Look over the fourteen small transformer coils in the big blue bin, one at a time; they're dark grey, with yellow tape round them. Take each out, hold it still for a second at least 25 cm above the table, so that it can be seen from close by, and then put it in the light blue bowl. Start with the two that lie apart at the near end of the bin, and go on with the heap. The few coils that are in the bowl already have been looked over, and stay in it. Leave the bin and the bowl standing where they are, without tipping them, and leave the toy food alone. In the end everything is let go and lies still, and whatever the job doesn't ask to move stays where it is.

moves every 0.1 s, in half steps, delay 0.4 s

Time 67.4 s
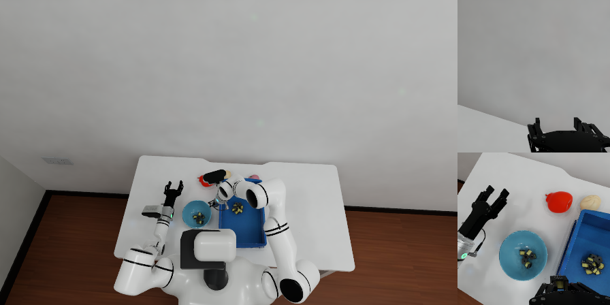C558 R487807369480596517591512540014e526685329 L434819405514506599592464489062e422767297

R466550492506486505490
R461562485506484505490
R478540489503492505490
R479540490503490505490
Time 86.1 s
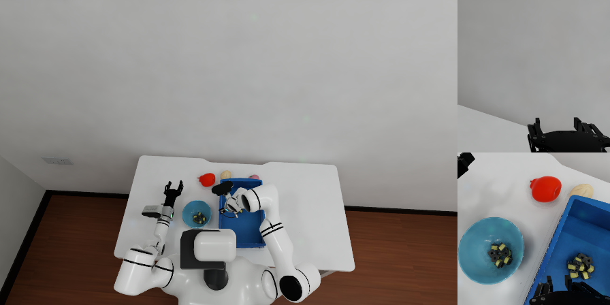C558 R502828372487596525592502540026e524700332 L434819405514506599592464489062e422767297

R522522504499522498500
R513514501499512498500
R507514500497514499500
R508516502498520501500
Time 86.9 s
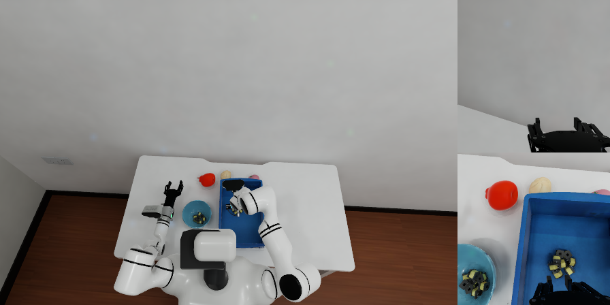C558 R511834376495596526600503508026e523705332 L434819405514506599592464489062e422767297

R503516498497514499500
R502510496499506498500
R502504496
hold
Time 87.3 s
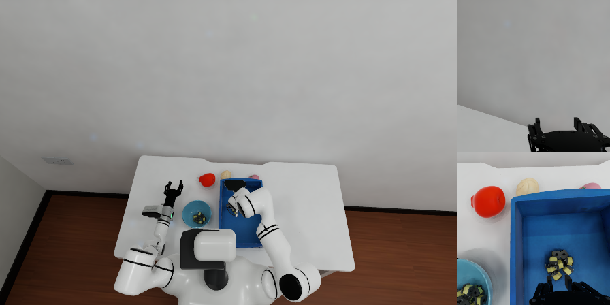C558 R512836377499596526600503495026e521708331 L434819405514506599592464489062e422767297

hold
hold
hold
R501516504
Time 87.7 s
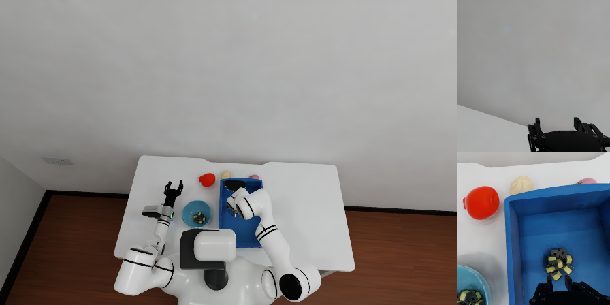C558 R512838377500597526600502491026e520711331 L434819405514506599592464489062e422767297

R501530512
R503542508
R503542505
R503536501
R502530499
R502524499
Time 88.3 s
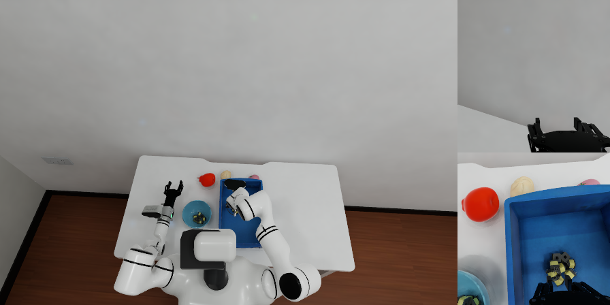C558 R512841379500596526600502491026e521715331 L434819405514506599592464489062e422767297

R502522499
R502518499
R504512502
R505508507
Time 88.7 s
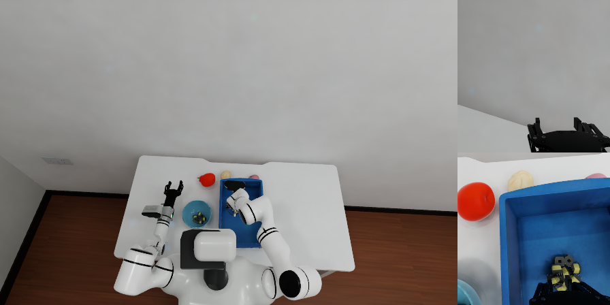C558 R512847381500597526600502491026e523723330 L434819405514506599592464489062e422767297

R503506512
R502506506
R502506499498502501474
R499506496498500501474
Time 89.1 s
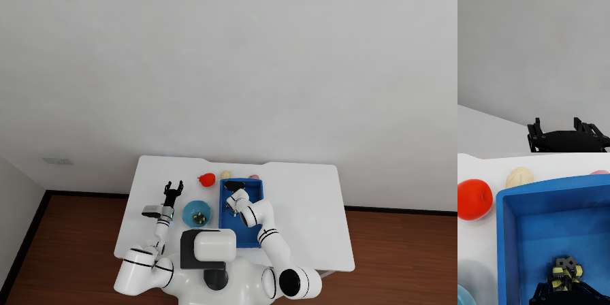C558 R512850382500597526600502491026e524727329 L434819405514506599592464489062e422767297

R501504497500500500486
R499502496500500500487
R499502496500500500487e508500504
R501502497e509500503
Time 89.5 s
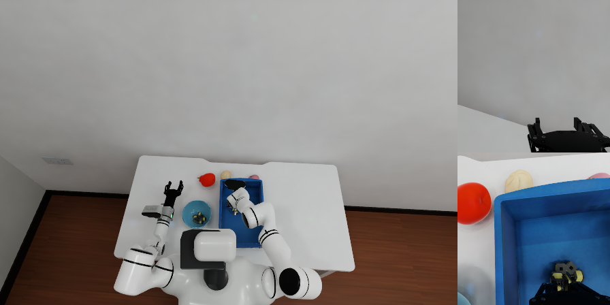C558 R512850384500597526600502491014e526730329 L434819405514506599592464489062e422767297

R502502496
hold
hold
hold
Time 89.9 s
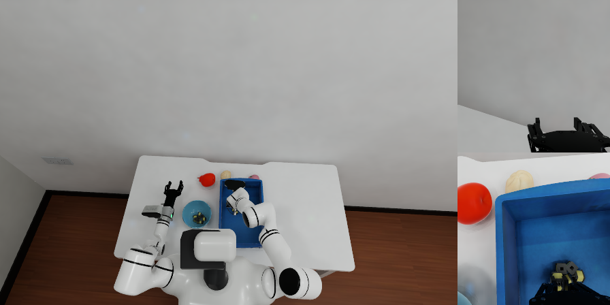C558 R512850384500596526600502491014e526730329 L434819405514506599592464489062e422767297

R499490496
R499478496
R497452502500498500490
R494432509503496501490
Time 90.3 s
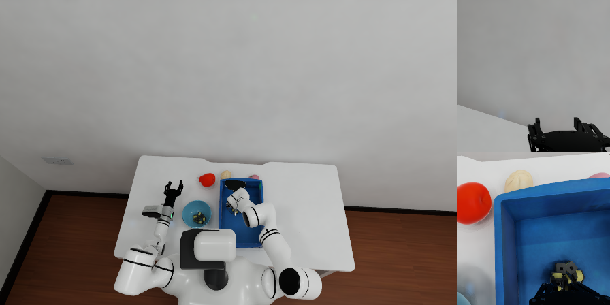C558 R512850383500596526600502491014e526728330 L434819405514506599592464489062e422767297

R490410510501486502490
R483396504498478501490
R482386510498478501490
R480386506497478499490
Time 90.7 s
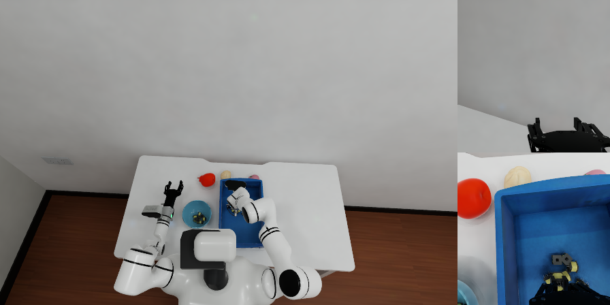C558 R513844380501597524600501491014e526719332 L434819405514506599592464489062e422767297

R479388505496478501490
R475390502496476501490
R476390504497478499490
R472392502498478501490
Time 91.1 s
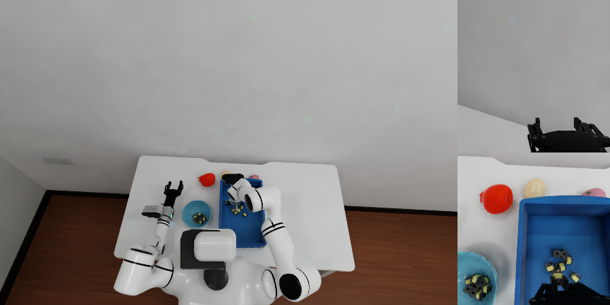C558 R510826378498598519600501506014e527702333 L434819405514506599592464489062e422767297

R473406504497478502490
R476422504496478501490
R482438505497480499490
R483450504497480499490
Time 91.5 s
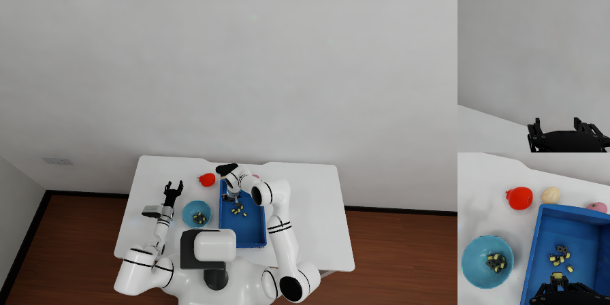C558 R505806375495599513597501523014e532688332 L434819405514506599592464489062e422767297

R490470507500490500490
R494488509
R497494507
R497494507
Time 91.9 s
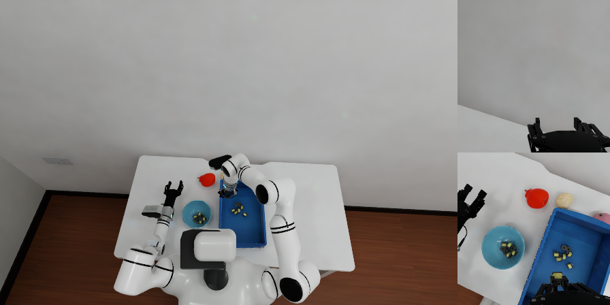C558 R501792374494600507592503539014e534682330 L434819405514506599592464489062e422767297

R497496507
R497496507
R497496507
R498496504
R499498503
hold
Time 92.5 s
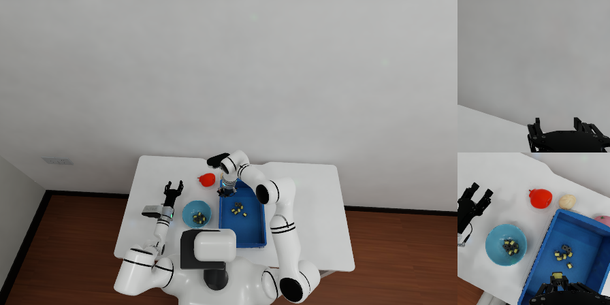C558 R501790374494600507591503541014e534681330 L434819405514506599592464489062e422767297

hold
hold
hold
hold
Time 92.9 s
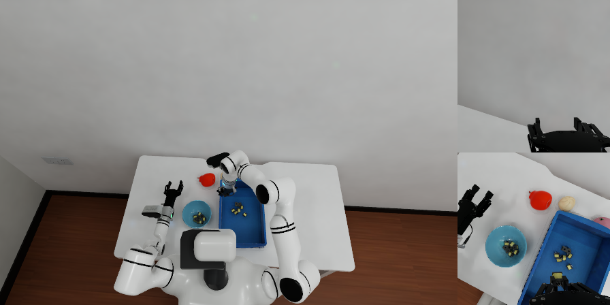C558 R500789375494600508591503541014e534681330 L434819405514506599592464489062e422767297

hold
hold
hold
hold
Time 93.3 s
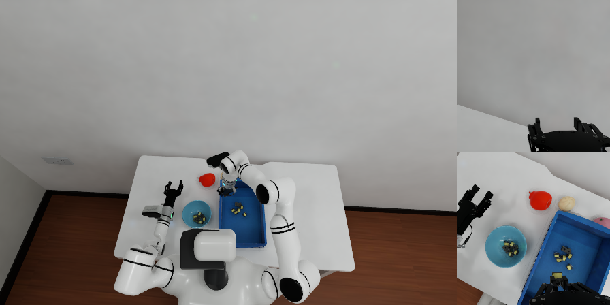C558 R500789375494600508591503541014e534681330 L434819405514506599592464489062e422767297

hold
hold
hold
hold
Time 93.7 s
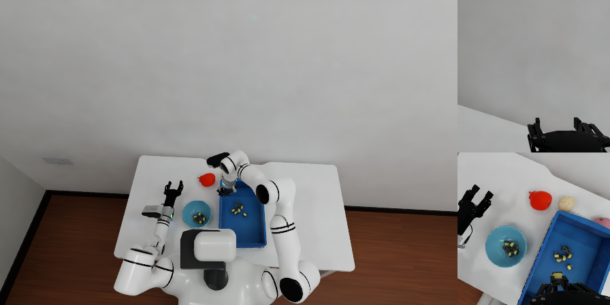C558 R500789375494600508591503541014e534681330 L434819405514506599592464489062e422767297

R488514493502494503490
R474528486503488505490
R465542478505488507490
R459554475505488507490
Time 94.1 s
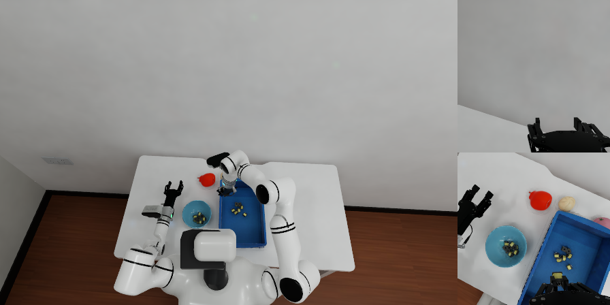C558 R500789375494600508591503541014e534681330 L434819405514506599592464489062e422767297

R469546475502490503490
R469546480502492503490
R464554479502492503490
R462560473502490503490
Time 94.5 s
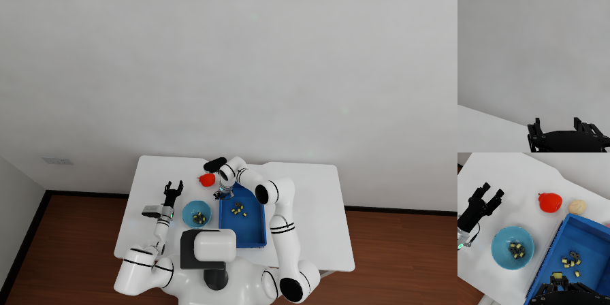C558 R494795373489599511588505547014e533682330 L434819405514506599592464489062e422767297

R475544478501492502490
R478546481501494502490
R469556483504492502490
R465564473502490503490
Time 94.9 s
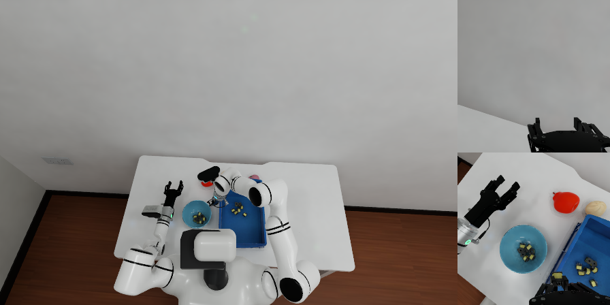C558 R486804369484598512585507553014e528687331 L434819405514506599592464489062e422767297

R476546480501494502490
R480548485501494502490
R472558488504492502490
R471570479502490503490
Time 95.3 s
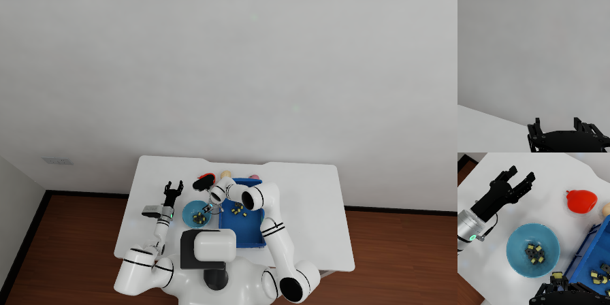C558 R479816365481597514581508558014e523694331 L434819405514506599592464489062e422767297

R480552482501492502490
R485548486502492503490
R483548492503490505490
R487548487502492503490
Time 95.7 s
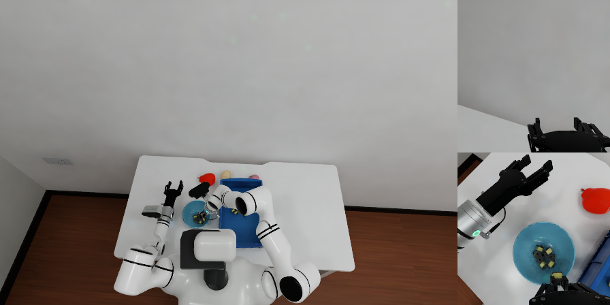C558 R474824363478596515578508562014e519702330 L434819405514506599592464489062e422767297

R493528490
R495524493
R494526499
R497528492
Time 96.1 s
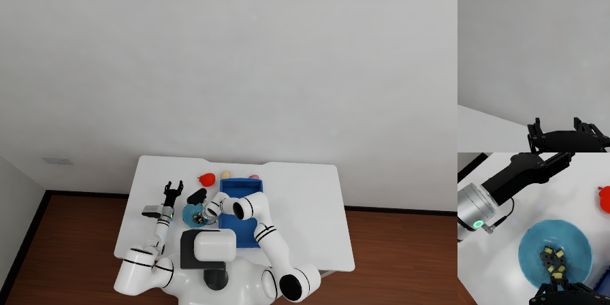C558 R469835361474595516574509567014e518712329 L434819405514506599592464489062e422767297

R499524491
R501516494
R502514496
R503516498
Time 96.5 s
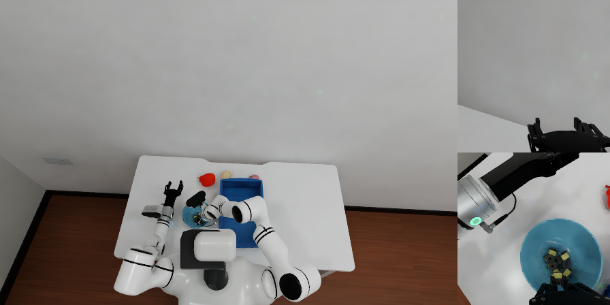C558 R468838361473595516574509567014e517716328 L434819405514506599592464489062e422767297

R502518496
R501520494
R501514494499498498514
R501506494499498498506
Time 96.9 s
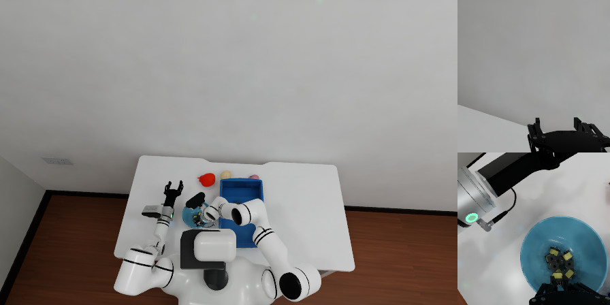C558 R467841361473595516574509567014e517720328 L434819405514506599592464489062e422767297

R501502494
R502502496
hold
hold
